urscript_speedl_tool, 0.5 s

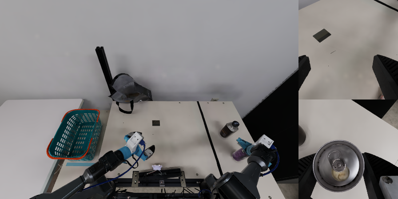R 584 741 231, 44 84 31, 57 0 -82, 57. L -15 704 273, 60 55 58, 70 -1 -71, 92. Camera 1014, 0 77 64, 100 0 0

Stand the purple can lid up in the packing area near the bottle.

speedl(in_tool([-0.001, 0.000, -0.001, -0.02, 0.00, 0.00]), a=5) # right
rq_move(14) # right
speedl(in_tool([-0.001, 0.001, 0.001, 0.00, 0.00, 0.00]), a=5) # left
rq_move(9) # left
